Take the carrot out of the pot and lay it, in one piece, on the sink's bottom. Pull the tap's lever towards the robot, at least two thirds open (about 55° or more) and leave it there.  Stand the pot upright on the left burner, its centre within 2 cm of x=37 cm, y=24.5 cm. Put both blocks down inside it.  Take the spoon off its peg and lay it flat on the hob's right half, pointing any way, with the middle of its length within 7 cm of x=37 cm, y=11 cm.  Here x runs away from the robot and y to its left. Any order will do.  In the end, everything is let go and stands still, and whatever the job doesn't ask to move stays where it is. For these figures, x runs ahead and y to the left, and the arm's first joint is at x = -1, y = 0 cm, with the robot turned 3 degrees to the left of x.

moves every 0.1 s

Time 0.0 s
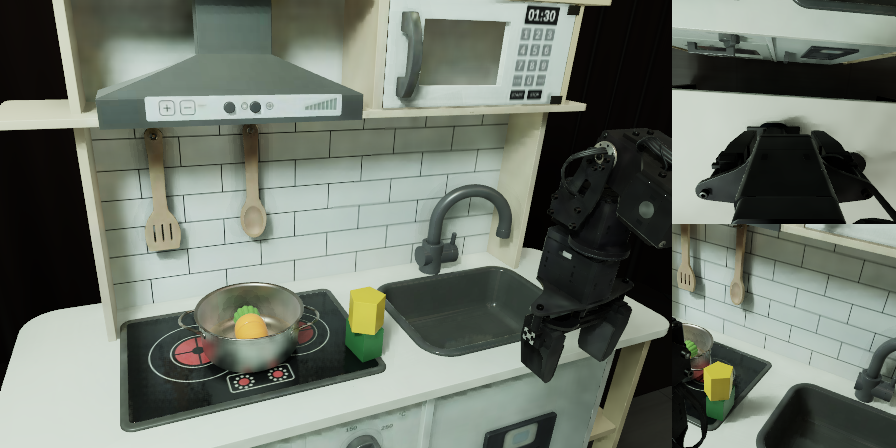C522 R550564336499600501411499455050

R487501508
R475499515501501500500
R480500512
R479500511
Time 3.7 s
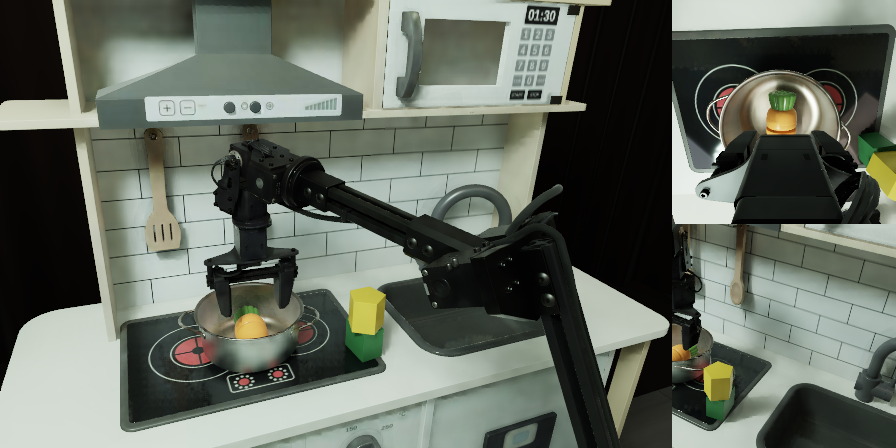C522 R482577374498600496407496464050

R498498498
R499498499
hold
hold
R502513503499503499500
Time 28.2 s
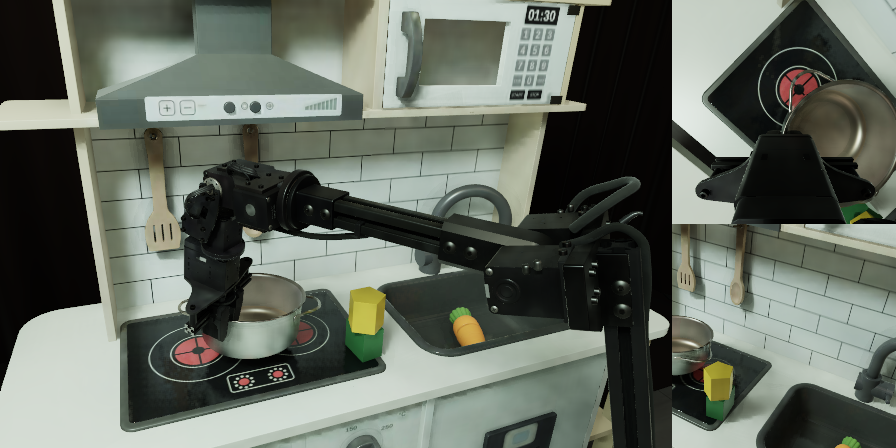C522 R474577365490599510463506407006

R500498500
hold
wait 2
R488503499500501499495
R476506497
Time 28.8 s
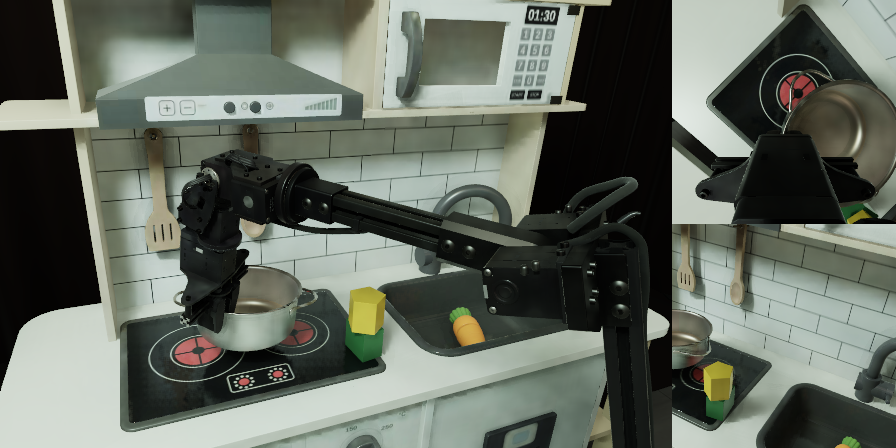C522 R472574365487598512463506407006

R470509495499500498495
R473515495498500496495
R478513498
R484514499500501499495
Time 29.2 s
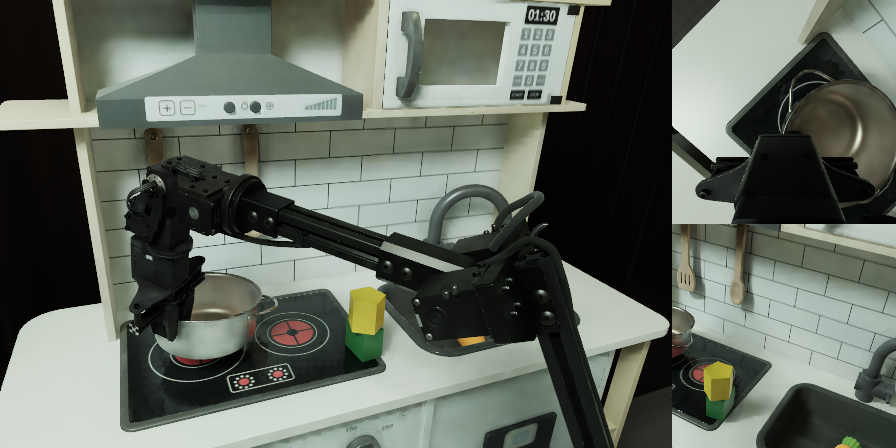C522 R462577363488599510464505407006

R489515501
R492514502501501500495
R494510502
R497509500
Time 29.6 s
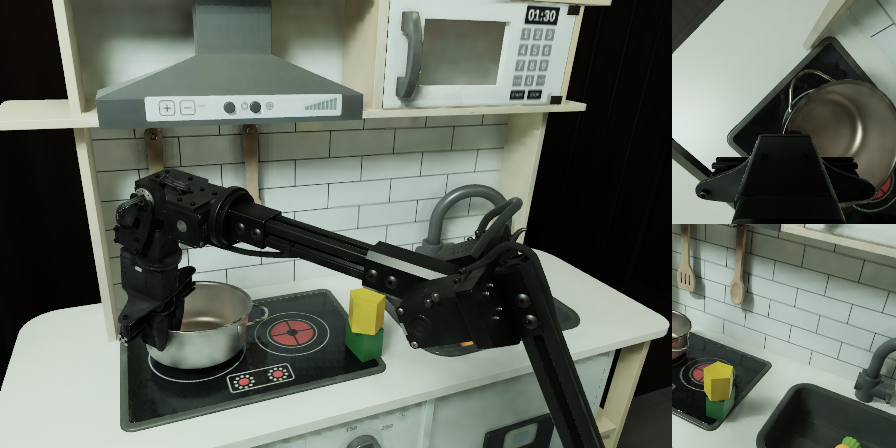C522 R460579363488599510463505407006

R499512500
R500513500500500498495
R501513501499501497495
R500512501
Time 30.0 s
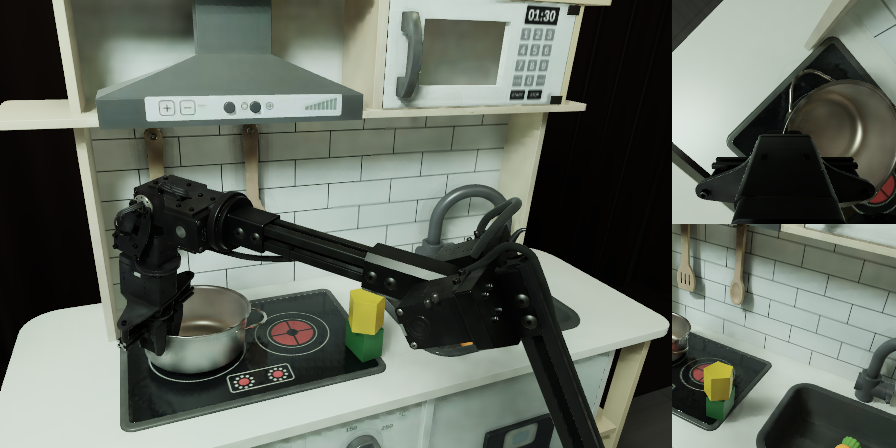C522 R459581363487599510464505407006

R500512500
R500511501500501498521
R500510500500501498521
R500510500500500498514
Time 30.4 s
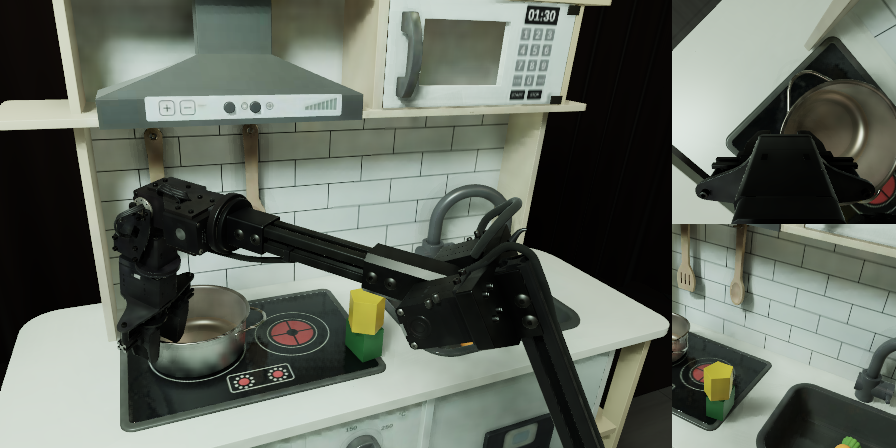C522 R459581363487599511464505407025

R500510501
R500509501
R500509501
R500508500
